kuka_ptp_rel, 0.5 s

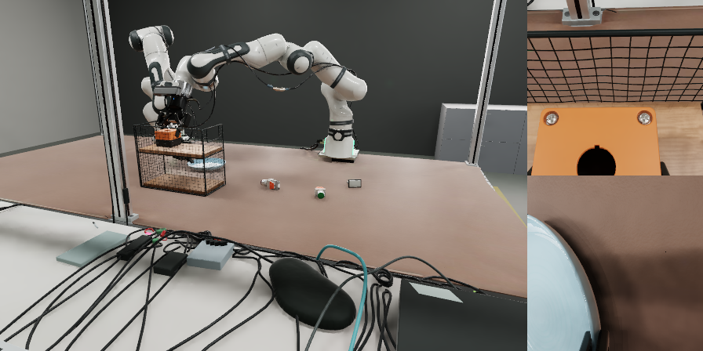R joints 16 27 23 -135 109 157 -68, 355 -137 23, 2 65 -76, -2 -76 -65, 6. L joints -35 51 -22 -66 57 128 -76, 632 -51 207, 58 0 -82, -2 -100 -1, 74. Camera 1808 819 468, -89 -35 -29, -36 93 0

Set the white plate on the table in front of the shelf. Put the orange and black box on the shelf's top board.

R: PTP_REL {A1 0.20, A2 0.00, A3 -0.17, A4 -0.04, A5 0.19, A6 -0.11, A7 -0.14}
R: GRIP(0.0)
L: PTP_REL {A1 0.07, A2 -0.04, A3 -0.07, A4 -0.11, A5 0.06, A6 0.03, A7 -0.07}
L: GRIP(33.9)
